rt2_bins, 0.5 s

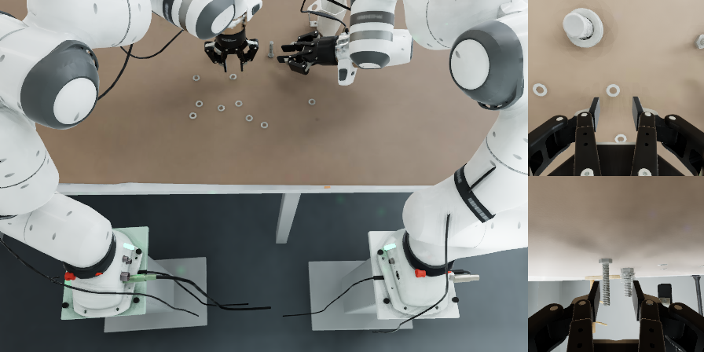R 530 -68 43, 28 85 -44, -94 33 3, 37. L 480 71 48, -3 -1 -100, 6 -100 1, 41. Camera -219 6 985, 37 -2 -93, 0 -100 2

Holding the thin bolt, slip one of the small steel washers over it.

0 128 128 128 128 129 128 146 128 128 121 128 128 128 133
